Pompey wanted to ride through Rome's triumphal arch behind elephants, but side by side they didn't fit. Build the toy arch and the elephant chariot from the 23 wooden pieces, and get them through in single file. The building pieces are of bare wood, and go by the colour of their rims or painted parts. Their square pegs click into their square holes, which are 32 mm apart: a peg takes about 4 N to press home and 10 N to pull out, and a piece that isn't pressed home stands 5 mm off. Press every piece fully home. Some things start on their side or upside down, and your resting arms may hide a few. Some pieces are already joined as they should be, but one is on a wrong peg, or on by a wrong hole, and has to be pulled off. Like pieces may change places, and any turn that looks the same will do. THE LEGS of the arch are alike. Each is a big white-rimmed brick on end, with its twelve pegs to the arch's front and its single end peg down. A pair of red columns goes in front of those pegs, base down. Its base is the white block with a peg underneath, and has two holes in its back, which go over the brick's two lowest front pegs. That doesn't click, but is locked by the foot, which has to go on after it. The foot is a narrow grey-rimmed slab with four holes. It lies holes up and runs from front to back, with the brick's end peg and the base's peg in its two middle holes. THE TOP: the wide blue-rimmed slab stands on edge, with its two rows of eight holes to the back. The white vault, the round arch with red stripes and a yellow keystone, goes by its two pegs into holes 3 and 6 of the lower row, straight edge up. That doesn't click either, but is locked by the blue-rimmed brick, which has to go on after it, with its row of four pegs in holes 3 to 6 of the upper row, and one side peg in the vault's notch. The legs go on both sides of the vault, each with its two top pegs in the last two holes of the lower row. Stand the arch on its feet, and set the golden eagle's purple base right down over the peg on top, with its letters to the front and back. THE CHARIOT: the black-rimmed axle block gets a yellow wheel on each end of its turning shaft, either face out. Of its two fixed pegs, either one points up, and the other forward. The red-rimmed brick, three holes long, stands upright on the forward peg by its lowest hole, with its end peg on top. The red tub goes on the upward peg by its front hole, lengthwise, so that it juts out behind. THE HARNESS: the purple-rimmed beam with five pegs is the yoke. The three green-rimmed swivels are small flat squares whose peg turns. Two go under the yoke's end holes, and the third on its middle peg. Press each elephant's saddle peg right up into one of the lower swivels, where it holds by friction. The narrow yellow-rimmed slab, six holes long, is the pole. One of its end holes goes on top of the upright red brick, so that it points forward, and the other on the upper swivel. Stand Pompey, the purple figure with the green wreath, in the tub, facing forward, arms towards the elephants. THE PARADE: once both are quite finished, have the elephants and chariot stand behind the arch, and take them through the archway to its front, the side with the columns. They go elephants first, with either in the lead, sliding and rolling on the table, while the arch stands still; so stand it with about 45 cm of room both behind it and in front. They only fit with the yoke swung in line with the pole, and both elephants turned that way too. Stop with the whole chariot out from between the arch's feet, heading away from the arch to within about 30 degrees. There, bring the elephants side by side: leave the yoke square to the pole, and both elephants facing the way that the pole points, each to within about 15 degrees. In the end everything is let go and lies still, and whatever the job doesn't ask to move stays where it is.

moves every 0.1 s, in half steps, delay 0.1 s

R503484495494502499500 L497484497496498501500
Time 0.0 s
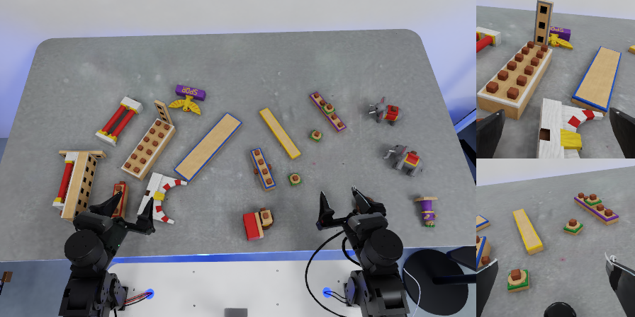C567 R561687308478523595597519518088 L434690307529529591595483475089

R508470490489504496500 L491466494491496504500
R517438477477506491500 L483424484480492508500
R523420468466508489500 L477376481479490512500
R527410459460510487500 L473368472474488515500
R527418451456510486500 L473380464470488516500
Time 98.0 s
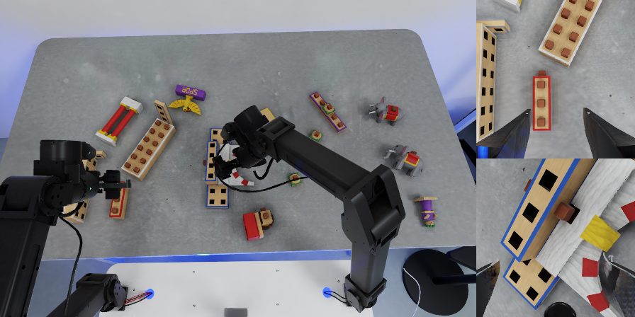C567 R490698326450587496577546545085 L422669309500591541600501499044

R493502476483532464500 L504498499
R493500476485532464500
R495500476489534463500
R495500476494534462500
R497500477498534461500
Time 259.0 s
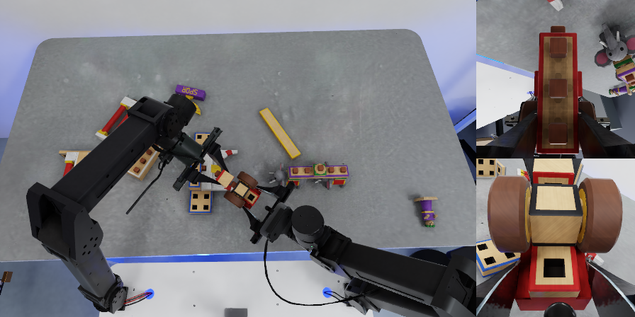C567 R503685306426527562558478579051 L491675312566568468558481579031

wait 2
L502500498
L507500497
L509502498
L509502496
L507502495
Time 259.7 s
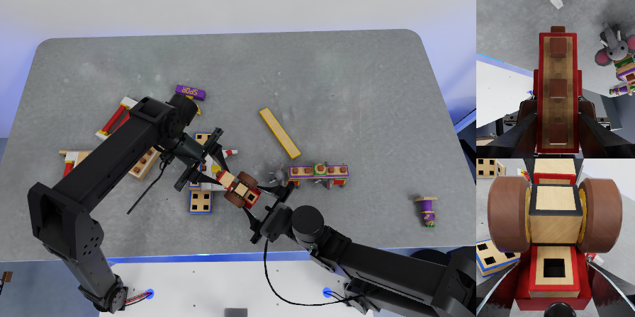C567 R503685306426527562558478579051 L492675312566568467558481579031

L507502495
L505502495
L503502497
hold
hold
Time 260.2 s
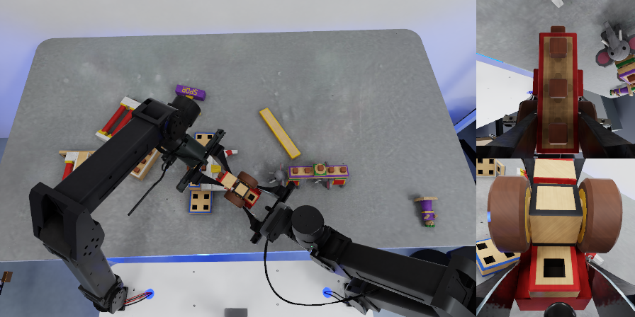C567 R503685306427528562558478578051 L492675311566568467558482579031

hold
R498498502 L505498495
R498496502 L510500492500500498490
R496496501 L512500490
R495494503 L515498487499502496490
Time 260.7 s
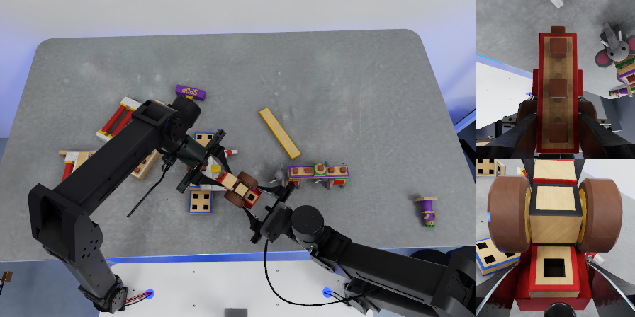C567 R503685306427528562558478579051 L493676311566568468558481579031

R495490503 L515496487497504495490
R495490503 L513494486495504495490
R495490503 L513494486495504493490
R495488503 L513494488495504493490
R495488503 L513492488495504493490
R495490503 L513492486495504495490
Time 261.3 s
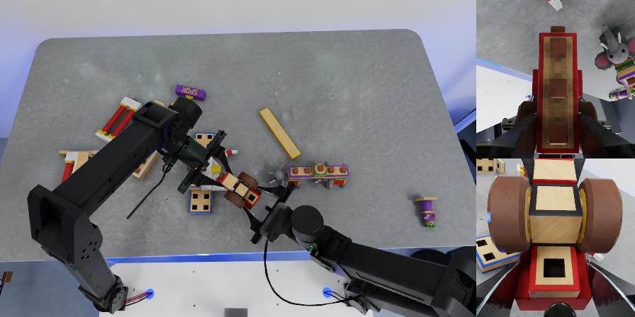C567 R503686306427529562558478578051 L493676311565569469558481579031

R495490503 L513494488495502493490
R495490503 L513494488495502493490
R496492501 L508494493
R498494500 L505494495
R498494502 L505494495
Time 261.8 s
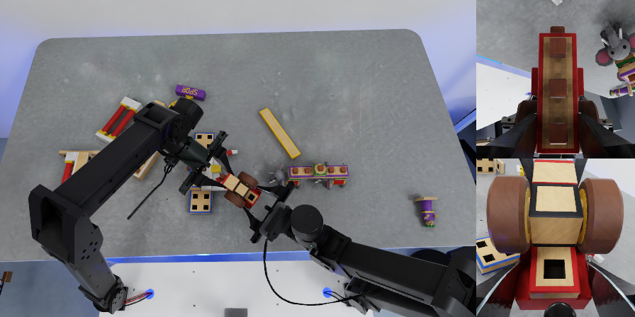C567 R503686306427529562558478579051 L494676310566568468558480579031

R498494502 L505494495
R498494502 L505496495
R498494502 L505494495
R498494502 L505494495
R498494500 L505494495
R498494500 L505496495
R498494502 L505494495
R498494502 L505494495
R500496500 L500496498498500498490
R502500498 L495496503
L497496503
L498496502
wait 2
L498498502
L495500503
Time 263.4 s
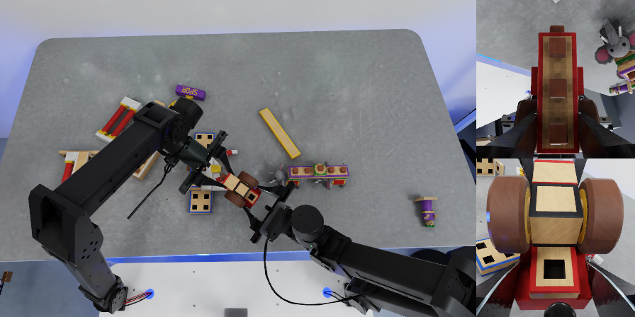C567 R503685306427528562558478578051 L494676310567567468558480579031

L495500503
L497500503
L497502503
L497502503
L497502503
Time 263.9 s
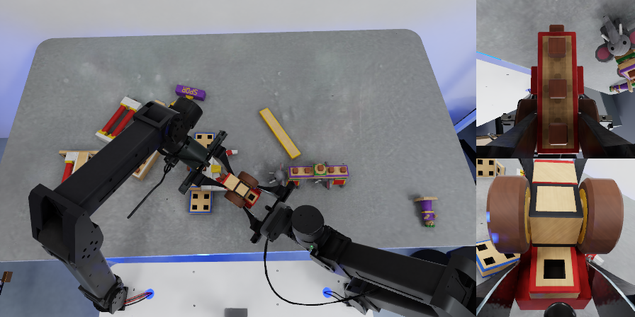C567 R503685306426527562558478579051 L494675310567566467558480579031

L497502503
L497502503
R500504498500500498516 L489498506507500504490
R500502500500500498516 L481492510514502503490
R502502500498500498513 L461482518527504506490
R506518501495502495500 L445472527541508509490
R524512485495502495500 L430468532548510512490
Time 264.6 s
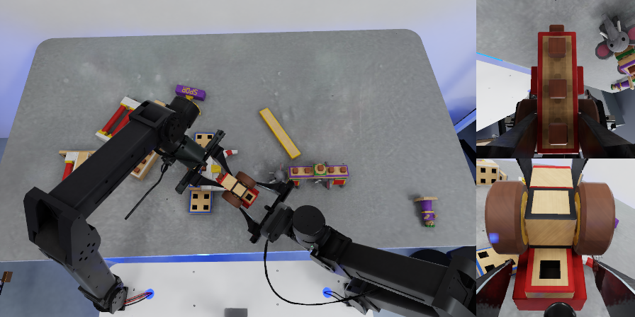C567 R502683306425525561557477579066 L491673311567568470560475576031

R542498468497502495500 L428470530550512515490
R543494481490506490500 L425472525550512517490
R537504500483510482500 L423472525549512519490
R526510532475514474500 L420474522549514521490
R515512552472518469500 L421474518548514523490
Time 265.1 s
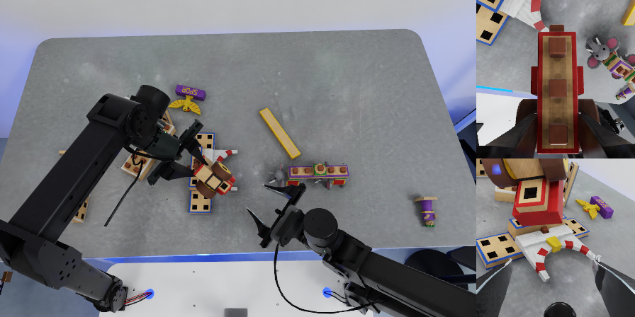C567 R509680303429532562558478578066 L477665314560579488568457560031

R512514560468518469500 L417478515546514526490
R516518561467518471500 L417480513545514528490
R520520559467518471500 L414486510545514530490
R522522558467518473500 L412490508544516532490
R527522555467518473500 L411500504540516533490
